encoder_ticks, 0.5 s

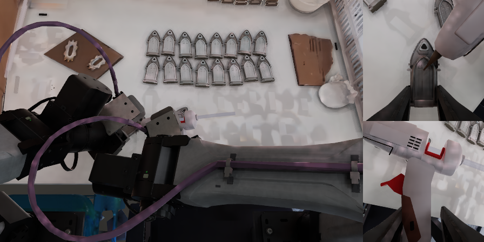R joints 80 99 65 -63 30 56, 134 -30 109, 47 -20 -86, 33 -86 38, 41. L joints -38 69 24 -17 6 11, 193 108 57, 32 -37 -87, -77 -64 0, 29. Camera -14 9 663, 37 -5 -93, 0 -100 5
2953,3173,2788,1327,2393,2683,41,1620,2831,2323,1858,2116,2168,29

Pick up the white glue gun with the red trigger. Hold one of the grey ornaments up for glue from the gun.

2953,3173,2788,1327,2391,2684,0,1620,2831,2323,1857,2116,2168,0
